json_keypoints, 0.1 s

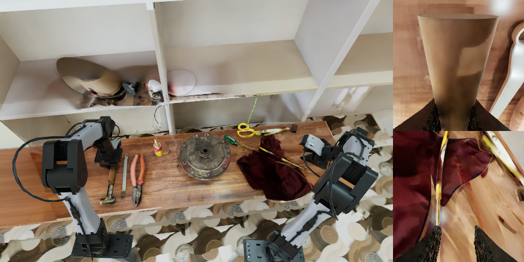R 355 -463 84, 39 45 -80, 89 -42 19, 37. L 300 329 16, -19 -3 -98, 10 -99 1, 24. Camera -128 -43 963, 55 2 -83, 4 -100 -1
{"right": {"points": [308.0, -517.7, 179.9, 329.6, -451.3, 78.3, 379.7, -475.4, 89.0]}, "left": {"points": [322.8, 332.2, 133.4, 302.4, 307.3, 15.7, 297.9, 351.1, 15.5]}}

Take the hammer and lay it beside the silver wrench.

{"right": {"points": [307.1, -517.2, 168.8, 326.0, -448.0, 68.6, 376.1, -472.2, 77.2]}, "left": {"points": [323.0, 331.5, 134.4, 303.8, 297.9, 16.7, 297.0, 358.8, 16.4]}}
